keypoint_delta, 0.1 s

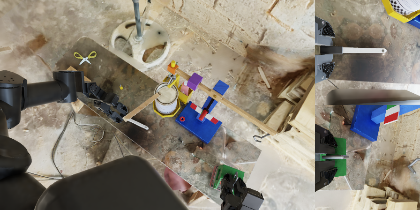R 293 853 21, 26 68 69, 93 2 -36, 12. L -172 970 314, 49 84 -23, -43 0 -90, 16. Camera 995, 0 93 36, 100 0 0

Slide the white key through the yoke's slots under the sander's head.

R500500500511500496489500504 L505478494508501515494501486
